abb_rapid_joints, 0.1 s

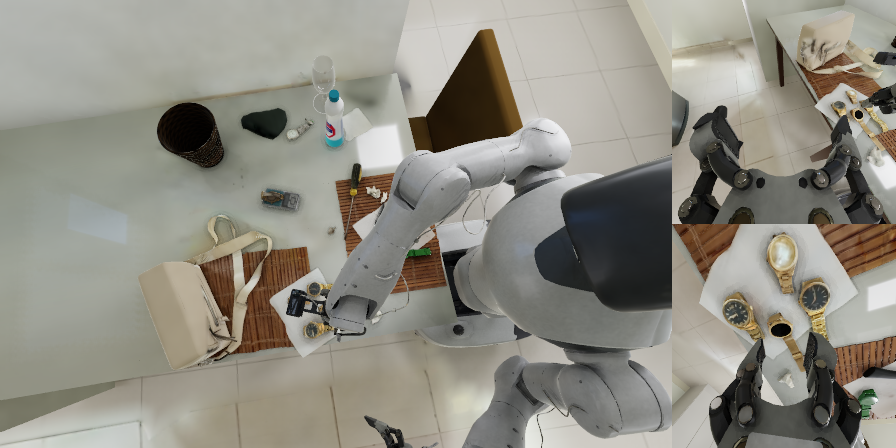R joints 31 -104 -54 -67 114 47 7, 497 27 79, 26 -2 -96, -32 -94 -7, 54. L joints 83 -84 -122 -128 51 -32 -63, 456 339 248, 93 -26 -27, -27 -96 -1, 121. Camera 459 14 1021, -2 -24 -97, -99 13 -1
T_ROB_R: MoveAbsJ [30.9,-103.5,-53.6,-67.1,114.3,46.8,7.3], vmax, fine, tool0;
T_ROB_R: g_MoveTo 54.2;
T_ROB_L: MoveAbsJ [83.0,-84.3,-122.1,-127.7,51.2,-32.5,-63.4], vmax, fine, tool0;
T_ROB_L: g_MoveTo 120.6;

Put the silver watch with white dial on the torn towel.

T_ROB_R: MoveAbsJ [36.5,-96.8,-55.1,-75.8,117.6,47.1,2.9], vmax, fine, tool0;
T_ROB_R: g_MoveTo 54.9;
